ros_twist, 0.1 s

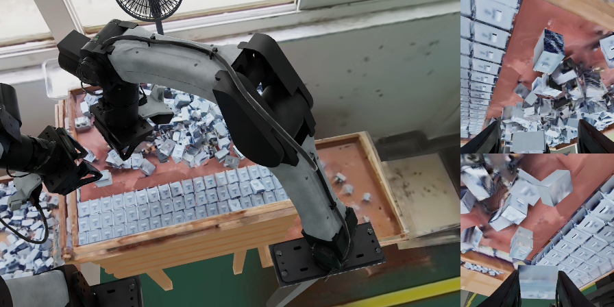R 261 116 108, -14 25 -96, -87 -50 -1, 28. L 241 180 106, 18 -44 -88, 92 40 -1, 56. Camera -116 -6 737, 45 -11 -88, -22 -97 1

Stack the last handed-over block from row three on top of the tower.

right_twist: {linear: {x: 0.002, y: 0.028, z: 0.000}, angular: {x: 0.01, y: 0.00, z: -0.22}}
right_gripper: {position: 0.017}
left_twist: {linear: {x: 0.000, y: 0.000, z: 0.000}, angular: {x: 0.00, y: 0.00, z: 0.00}}
left_gripper: {position: 0.057}
